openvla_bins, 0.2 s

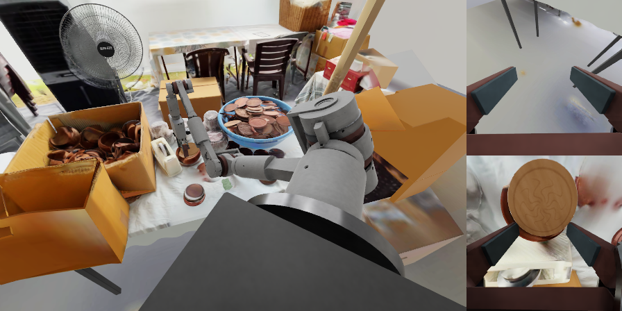R -240 -21 971, -1 71 70, 51 61 -61, 74. L -717 653 484, -65 21 73, 48 -62 61, 78. Base. Head -60 44. Camera 727, 0 -72 -70

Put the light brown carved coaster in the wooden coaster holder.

120 127 131 128 128 128 194 128 128 128 128 128 128 255 128 128 128 128 128
